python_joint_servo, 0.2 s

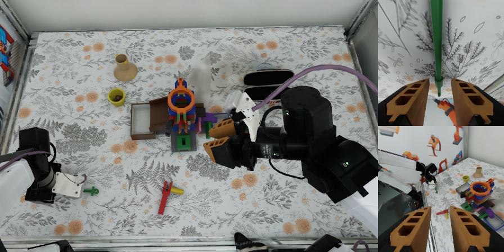R joints 32 64 62 -30 -40 -1, 221 -45 304, 21 89 -40, 87 -36 -33, 30. L joints 12 81 37 -42 -18 106, 197 396 20, 0 29 -96, -100 5 2, 35. Camera 5 -2 845, 42 0 -91, -1 -100 -1
right.servo_j([0.554, 1.117, 1.079, -0.516, -0.702, -0.022])
right.gripper.move(0.030)
left.servo_j([0.204, 1.410, 0.643, -0.737, -0.310, 1.855])
left.gripper.move(0.035)

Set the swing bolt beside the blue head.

left.servo_j([0.208, 1.437, 0.645, -0.704, -0.310, 1.868])
